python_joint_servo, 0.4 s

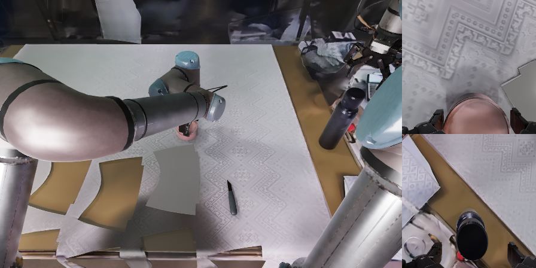R joints 63 -70 72 -91 -90 18, 629 -501 293, 0 0 -100, 70 72 0, 87. L joints 56 -50 80 -119 -91 -100, 665 44 42, 0 0 -100, -92 39 0, 88. Camera 3 -4 760, 66 1 -75, 1 -100 0
right.servo_j([1.103, -1.220, 1.250, -1.596, -1.566, 0.312])
right.gripper.move(0.087)
left.servo_j([0.984, -0.878, 1.391, -2.082, -1.580, -1.749])
left.gripper.move(0.088)

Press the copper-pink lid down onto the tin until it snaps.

left.servo_j([0.983, -0.903, 1.376, -2.044, -1.580, -1.750])
